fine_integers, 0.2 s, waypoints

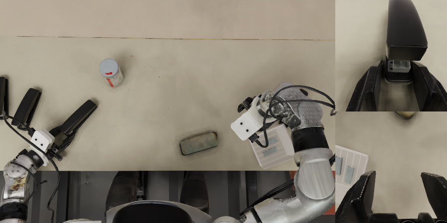R 266 -232 104, -12 13 -99, 75 66 0, 52. L 225 252 11, 69 -54 -48, -61 -80 3, 29. Camera 153 -2 855, 16 -3 -99, 3 -100 3
26616,-23198,10437,-12225,-27200,-1007,5164,22492,25243,1106,23141,-7599,13619,2889

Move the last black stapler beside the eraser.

26516,-26096,10256,-11697,-27989,-439,5228,22794,27462,2135,23248,-6965,14558,0
